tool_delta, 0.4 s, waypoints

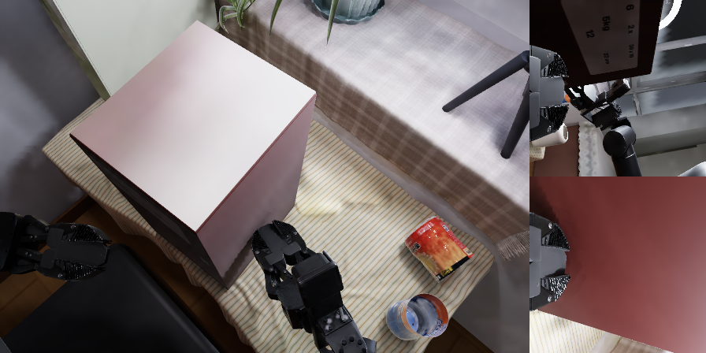R 5 619 180, -41 44 80, 89 0 46, 0. L -228 526 122, 98 -11 -15, -13 17 -98, 0. Camera 768, 0 91 41, 100 0 0

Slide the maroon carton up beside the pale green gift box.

R515494520502502500500 L500500500
